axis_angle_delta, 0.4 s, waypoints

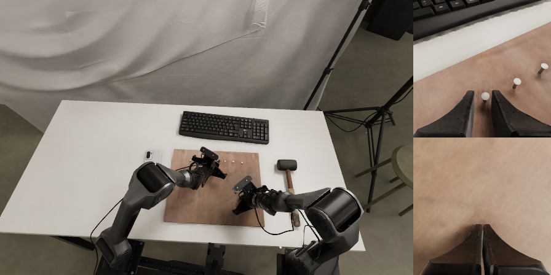R 227 -126 21, 35 29 -89, 65 -76 1, 0. L 390 -12 23, 69 -41 -60, -52 -86 -1, 16. Camera -104 15 946, 56 2 -83, 5 -100 1

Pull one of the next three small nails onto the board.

right position: -2.0 -1.5 -1.6; rotation: -0.64 0.76 -0.02 5.3
left position: 0.0 0.0 0.0; rotation: -1.00 0.06 0.02 0.5; gripper: 0.0
